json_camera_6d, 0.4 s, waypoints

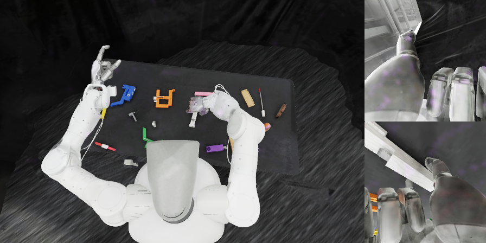R 82 -58 1342, 3 13 99, 96 26 -7, 43, tips -49 -70 200, -46 -122 201, -24 -78 98, -3 -82 92, 18 -87 80. L -307 -298 1042, 79 -61 2, -56 -72 42, 95, tips -58 42 199, -60 154 197, -25 75 101, -5 78 96, 15 80 86. Camera 1288, -1 -30 -96
{"right": {"position": [0.082, -0.058, 1.342], "rotation": [0.262, -0.957, 0.121, 0.964, 0.256, -0.066], "gripper": 0.043, "thumb": [-0.049, -0.070, 0.200], "index": [-0.046, -0.122, 0.201], "middle": [-0.024, -0.078, 0.098], "ring": [-0.003, -0.082, 0.092], "little": [0.018, -0.087, 0.080]}, "left": {"position": [-0.307, -0.298, 1.042], "rotation": [0.242, 0.347, 0.906, -0.557, -0.715, 0.423], "gripper": 0.095, "thumb": [-0.058, 0.042, 0.199], "index": [-0.060, 0.154, 0.197], "middle": [-0.025, 0.075, 0.101], "ring": [-0.005, 0.078, 0.096], "little": [0.015, 0.080, 0.086]}}

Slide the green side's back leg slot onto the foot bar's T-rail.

{"right": {"position": [0.081, -0.060, 1.335], "rotation": [0.262, -0.957, 0.121, 0.965, 0.256, -0.066], "gripper": 0.045, "thumb": [-0.049, -0.071, 0.200], "index": [-0.046, -0.121, 0.201], "middle": [-0.024, -0.078, 0.098], "ring": [-0.003, -0.082, 0.092], "little": [0.018, -0.087, 0.080]}, "left": {"position": [-0.307, -0.297, 1.042], "rotation": [0.241, 0.347, 0.906, -0.558, -0.715, 0.422], "gripper": 0.095, "thumb": [-0.058, 0.042, 0.199], "index": [-0.060, 0.154, 0.197], "middle": [-0.025, 0.075, 0.101], "ring": [-0.005, 0.078, 0.096], "little": [0.015, 0.081, 0.086]}}
